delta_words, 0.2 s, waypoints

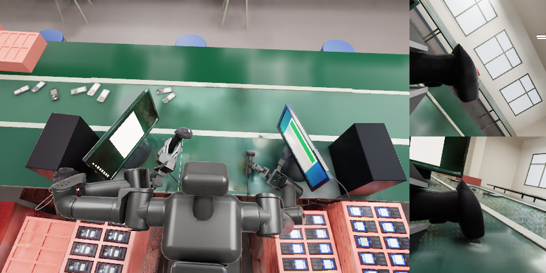R 292 1394 523, -76 17 62, 29 95 9, 44. L -149 1037 499, 36 0 93, 80 51 -30, 44. Camera 1441, 0 89 46, 100 0 0

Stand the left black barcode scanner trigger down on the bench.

R left 2 tipaway 0 close 24 L left 40 up 30 tipaway 2 ccw 5 tipleft 6 close 24
